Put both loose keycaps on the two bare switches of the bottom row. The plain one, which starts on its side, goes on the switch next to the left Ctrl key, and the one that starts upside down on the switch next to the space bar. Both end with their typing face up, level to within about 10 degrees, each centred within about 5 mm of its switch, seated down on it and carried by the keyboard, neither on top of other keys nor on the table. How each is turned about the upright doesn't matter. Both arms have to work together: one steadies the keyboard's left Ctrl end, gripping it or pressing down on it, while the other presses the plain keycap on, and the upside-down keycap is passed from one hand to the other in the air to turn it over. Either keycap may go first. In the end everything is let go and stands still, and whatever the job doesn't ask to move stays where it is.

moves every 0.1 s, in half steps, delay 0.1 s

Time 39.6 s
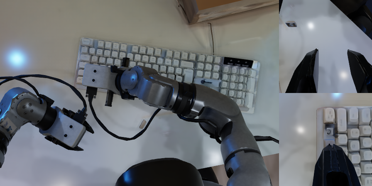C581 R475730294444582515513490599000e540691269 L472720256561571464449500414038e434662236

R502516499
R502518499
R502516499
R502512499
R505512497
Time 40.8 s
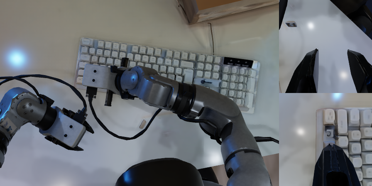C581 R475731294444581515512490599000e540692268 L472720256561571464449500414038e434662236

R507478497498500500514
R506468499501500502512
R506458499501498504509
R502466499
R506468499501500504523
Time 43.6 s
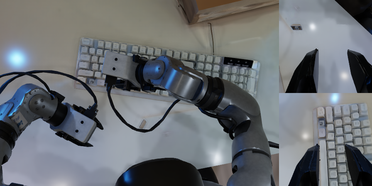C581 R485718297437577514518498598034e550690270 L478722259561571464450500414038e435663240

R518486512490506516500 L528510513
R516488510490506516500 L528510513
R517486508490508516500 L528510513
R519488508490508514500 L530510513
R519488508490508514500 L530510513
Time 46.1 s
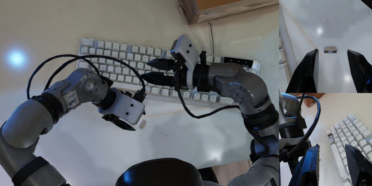C581 R504708297406529518531550580034e569701250 L501731268560571464449499414038e447670255

R510492482489506520500
R508492481490504518500
R508494483490504516500
R508494481490504514500
R506496483490502514500
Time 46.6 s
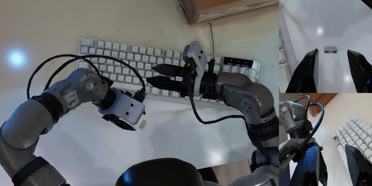C581 R507707294404519522529560575034e570703244 L501731268560571464449499414038e447670255

R506496483491502512500
R506498485491502512500
R504500484491502510500
R504498484493500511500
R504498484493500511500
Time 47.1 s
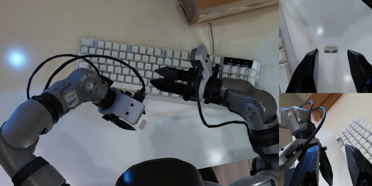C581 R509706293404512525527565571034e570704240 L501731268560571464449499414038e447670255

R504498484491502510500
R504500484491502510500
R504500482491502510500
R506500483491502510500
R504498482491502512500
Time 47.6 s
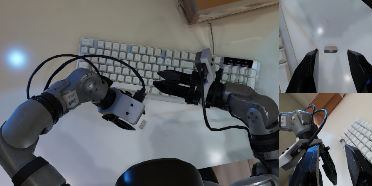C581 R511706292404507528525569568034e570705237 L501731268560571464449499414038e447670255

R504498484491502512500
R501498486494500509500
R499500487495498505500
R497502487
R497504487
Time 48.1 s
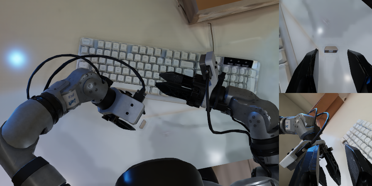C581 R512705291405503530523572566034e569706234 L501731268560572464449499414038e447670255

R497504487
R496504489
R498504491
R497504493
R499504496
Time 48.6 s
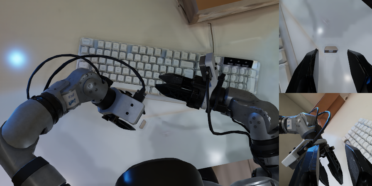C581 R512705290404502529521573565034e570706234 L501731268560572464449499414038e447670255

hold
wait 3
L502506500
L504514499500498500500
L507526497
L508534494498496500500
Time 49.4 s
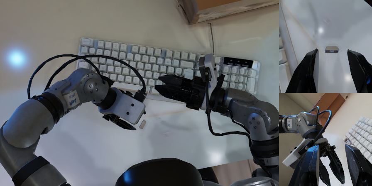C581 R511705289404503528521573565034e570706234 L502732268560572465450500414038e448671255

L508534494
L505528495
L503524495
L501520494
L501518494
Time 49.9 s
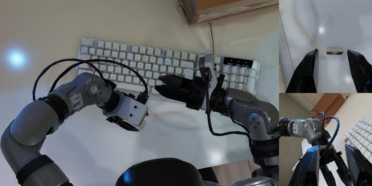C581 R511705289404503528521573565034e570706234 L503737268561571466451500413038e449674256

L501518494
L501514494
L499508494
L499504494498500501474
L499504494498500501474
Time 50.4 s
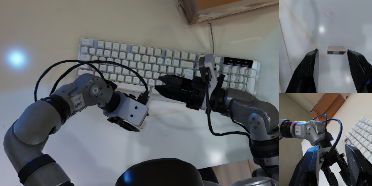C581 R511705289404503528521573565034e570706234 L503739268561572466451500413033e450676256

L497504495498500501484
L499504496498500501492
L499504496498500501492
L499504496498500501492
L499504496
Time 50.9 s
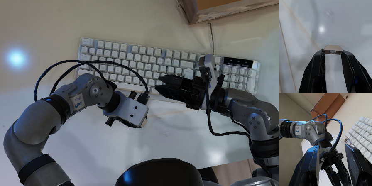C581 R511705289404503528521573565034e570706234 L503739268561572466452500412021e450676256

L499504496
L499504496
L499504498
L499488498
L499474498
L500460498
L506448501
L506462501
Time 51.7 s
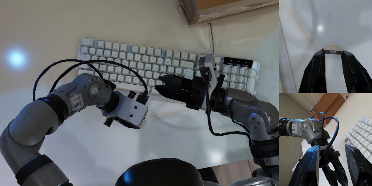C581 R511705289404503528521573565034e570706234 L502736268560573466452498412021e449673256

L506478501
L507488504
L507488506
L507488506
L507490506
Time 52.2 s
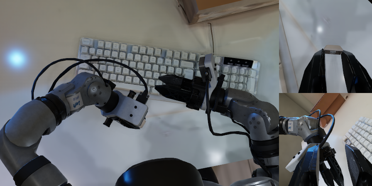C581 R511705289404503528521573565034e570706234 L503734267560572465452497412021e448671256

L503492505
L501496502
hold
hold
hold
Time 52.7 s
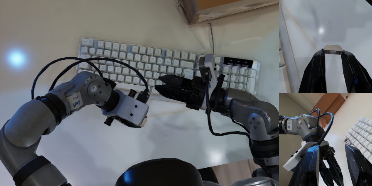C581 R511705289404503528521573565034e570706235 L503733268561572466452499412021e448670255

R492500506501492496500 L498496508505492495490
R486500515500484492500 L497492514509484490490
R481502520499476487500 L498488516511476486490
R479506520497474485500 L501488515511476486490
R479508520497474485500 L499488514511476486490
R480508522495474485500 L499488514513476487490
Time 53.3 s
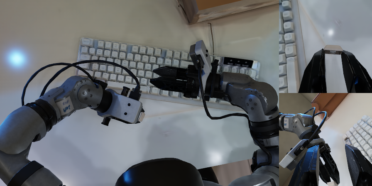C581 R508705294402509515517571569034e570702245 L502730271570569480465508407021e444670252

R480510522495474485500 L499488514514476485490
R482510523495474485500 L501488513512478484490
R482508523497474485500 L499488514512478484490
R482508524497476485500 L499488514514476485490
R482508524497476485500 L499488514514476485490
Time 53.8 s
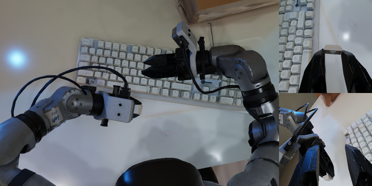C581 R502705298402520494510570571034e566695260 L501727276579562501485520403021e440670247

R492506517498486489500 L498484516514472483490
R500506510499494494500 L497482522517468481490
R501498504 L496480524517466479490
R499494506 L498478524520466478490
R499490506 L496476524520464478490
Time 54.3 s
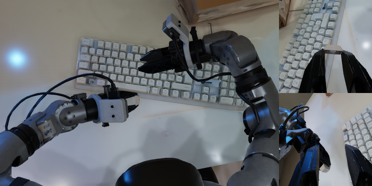C581 R501708300404526485508571570034e563690266 L500723282582549528513532406021e436671242

R498488508 L494478523520464478490
R499490506 L499484514514478485490
R499492506 L499486512511480486490
R500496502 L499486512511478486490
L498488510511478486490
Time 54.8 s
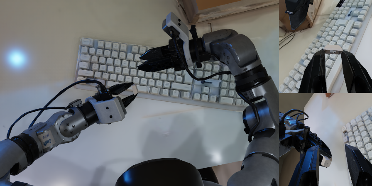C581 R500706301404525486508570571034e563690267 L498719287579534552538539416021e435673239

L500486510511480486490
L500486508511482486490
L501488506511482488490
L501490506509484490490
L503492505509486490490
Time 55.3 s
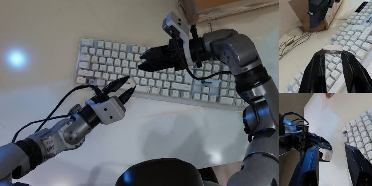C581 R501706301404525486508570571034e563689267 L497716291571522567555542428021e435676238

L501494502506488491490
L501496502506488493490
L500494502506488493490
L502496500506490493490
L502498500506492493490
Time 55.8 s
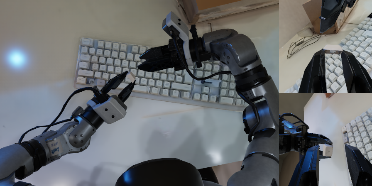C581 R500706301404525486508570571034e563689267 L496714294564514575565542437021e436678238

L502500499503496497490
L500498498503494497490
L500498498503492495490
L502498500506490493490
L504498499506492493490
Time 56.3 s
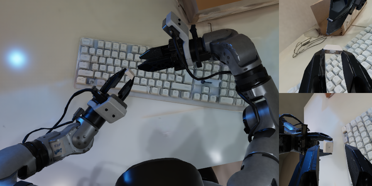C581 R500706301404525486508570571034e563689267 L496713295560509580571541443021e437680239

L500496502505490495490
L500496502505490495490
L500498500505490495490
L503500495503496497490
L501502494
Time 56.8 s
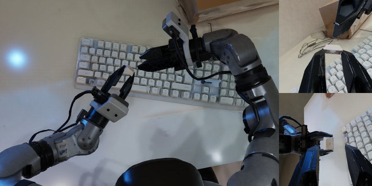C581 R500706301404525486508570571034e563689267 L495711297553503585577540450021e438682239

L504504493
L504504493
L504504493
L504504493
L503504495
L503502497
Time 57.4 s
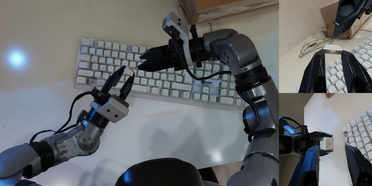C581 R500706301404525486508570571034e563689267 L495711297553502585577541451021e438683239

hold
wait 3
R497502497
R493504496
R491504496
R489502493
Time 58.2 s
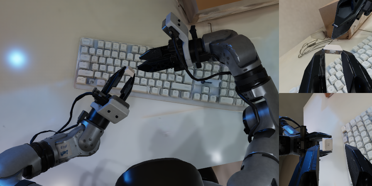C581 R500707301404526486509570571034e563690266 L496712296553502585577541450021e438683239

R489504493
R489502493498500500500
R489502493
R489502493
R491502494
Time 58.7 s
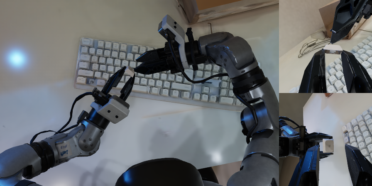C581 R498708300404526486509570570034e562691266 L496712296553502585577541450021e438683239

R491502494
R491504494
R489504493
R489504493
R493502496
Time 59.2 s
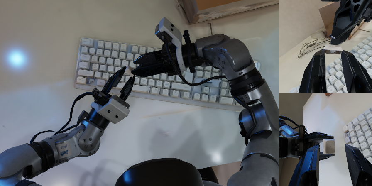C581 R497709299404526486509571570034e561692265 L496712296553502585577541450021e438683239

R493502494
R493504494
R491504494
R493502496
R495500497
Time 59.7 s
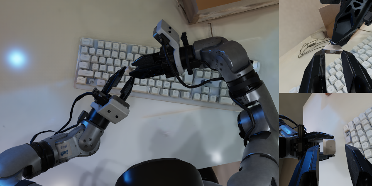C581 R496709298404526486509571570034e561693265 L496712296553502585577541450021e438683239

R497500497500500500474
R497500497500500500474
R497498497500500502485
R498500500500500500495
R498500500500500500495
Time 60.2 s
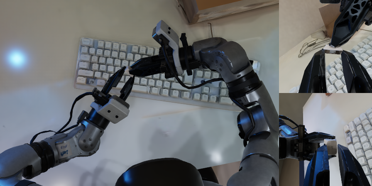C581 R496709298404526486509571570013e561693265 L496712296553503585577541451021e438683239

R498500500500500500495
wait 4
L500500498500500498514
L500500498500500498514
L500500498500500500511
L496502501
L496502501
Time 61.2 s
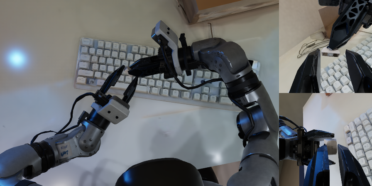C581 R495709297404526486509571570013e561693265 L496711296554502584577540450034e438683239

hold
hold
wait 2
L494502492
L488504483
R504498509505500497490 L481506477495500495500
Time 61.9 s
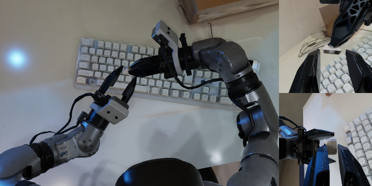C581 R495709298404526486509571570013e561693265 L495712296553503585577541451034e437683238

R507496516508498494490 L479510476490500491500
R509496523511498490490 L478512478488500489500
R508504518508500492490 L485510484490500489500
R505508522511498486490 L483512492485498486494
R503510530517496481490 L480518497479498483494
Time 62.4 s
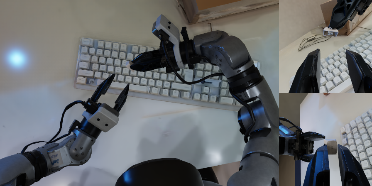C581 R496708300406530486510566574013e560690267 L491713292553504585579534449033e435682235

R503512538522496476490 L475522500476496482500
R506514526514498483490 L482516500483496486500
R506516526516498483490 L482516500483496486500
R505514530519498482490 L480518499479496485500
R503512538524496479490 L473520500476496482500
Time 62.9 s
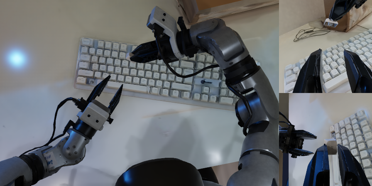C581 R496708306410543488515555582013e558685271 L488716291552509585583519447029e435681233

R500516535526496475490 L471522501472494479493
R497520532529494472490 L471524499471494475493
R493520523524496477490 L473522500476494480500
R488522516522496478490 L473520500478496480500
R483524510524496479490 L473520500476496482500
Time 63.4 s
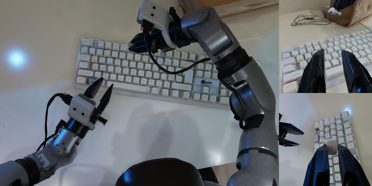C581 R495710311419558493518537591013e554681274 L483720291552517584585497448022e434680232

R478524507526496477490 L471522499474494481500
R475520500523496481490 L475520500477494484492
R475518494519496482490 L482516500483496486492
R475518492516498485490 L484514500485498486500
R475518492518498486490 L482514500484496488500
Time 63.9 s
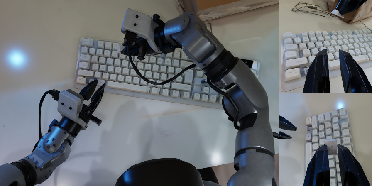C581 R490715310427568498518522596013e551682274 L479723291552523582585478452015e433679231

R475518492517498488490 L480516499484496490500
R478520489515498487490 L482516500484496490500
R478520487511498488490 L484514500484498488500
R479518485511500490490 L482512500486496489500
R478520487511500490490 L481512502486496490500
